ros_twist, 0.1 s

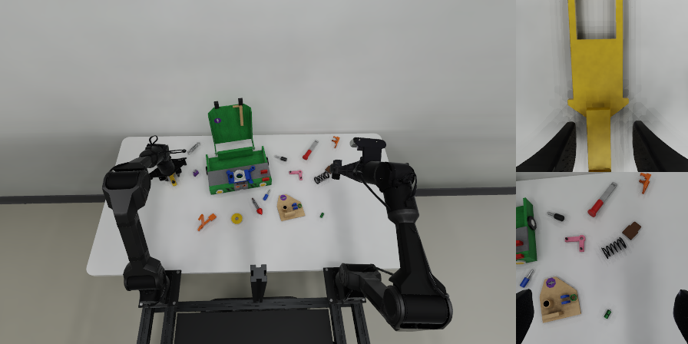R 276 -292 307, 56 9 -82, -1 -99 -12, 98. L 421 332 20, 12 6 -99, 44 -90 -1, 37. Camera -126 -9 991, 50 -1 -87, -2 -100 1

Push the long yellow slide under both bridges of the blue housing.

right_twist: {linear: {x: 0.000, y: 0.000, z: 0.000}, angular: {x: 0.00, y: 0.00, z: 0.00}}
right_gripper: {position: 0.100}
left_twist: {linear: {x: 0.003, y: -0.001, z: -0.002}, angular: {x: 0.00, y: 0.00, z: 0.00}}
left_gripper: {position: 0.037}
